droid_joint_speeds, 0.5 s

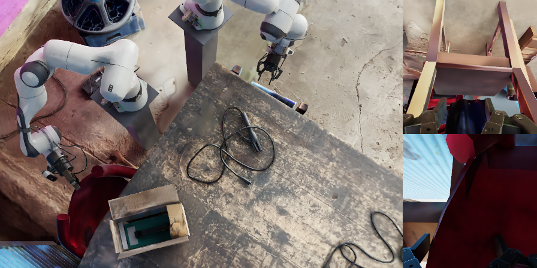R joints 26 -85 -144 -106 37 119 -68, 104 -751 -60, 98 -17 2, 1 -2 -100, 88. L joints 10 82 17 -104 -97 111 4, 372 311 -286, 24 -74 -62, 95 31 0, 57. Camera 671 -555 2015, -15 18 -97, 75 66 0

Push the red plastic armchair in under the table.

[-0.03, 0.00, 0.01, -0.07, 0.00, 0.04, -0.04, 0.00, 0.00, 0.00, 0.00, 0.00, 0.00, 0.00, 0.00, 0.35]
